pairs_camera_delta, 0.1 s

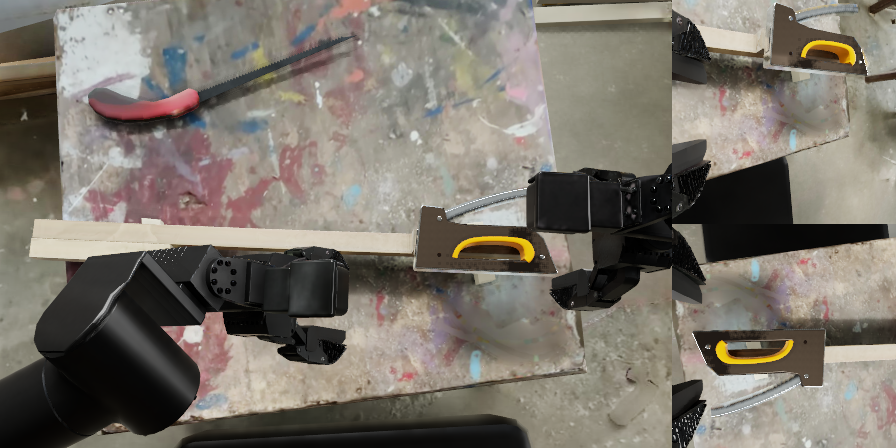R 238 28 846, -25 19 95, 5 -98 21, 64. L 5 95 874, 57 18 80, -4 98 -20, 48. Camera 1018, 0 -20 -98

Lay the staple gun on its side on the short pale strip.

R: position x=+10 y=-2 z=-10 rotation rx=+0.8 ry=-3.1 rz=+0.8 grip=+1 | L: position x=+0 y=+0 z=+0 rotation rx=+0.0 ry=+0.1 rz=+0.0 grip=+1
